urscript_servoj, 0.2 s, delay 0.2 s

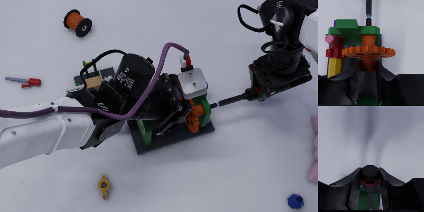R joints 8 113 90 -64 15 80, 375 -259 87, 9 -26 -96, -95 -32 0, 28. L joints -44 106 61 12 24 15, 311 -71 93, 28 -82 -51, -95 -32 0, 22. Camera 3 12 706, 47 -5 -88, -1 -100 5
servoj([0.1459, 1.9687, 1.5656, -1.1203, 0.2685, 1.3900]) # right
rq_move(175) # right
servoj([-0.7651, 1.8569, 1.0657, 0.2055, 0.4158, 0.2575]) # left
rq_move(192) # left

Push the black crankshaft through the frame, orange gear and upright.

servoj([0.1823, 1.9695, 1.5683, -1.1445, 0.2509, 1.4335]) # right
rq_move(255) # right
rq_move(255) # left
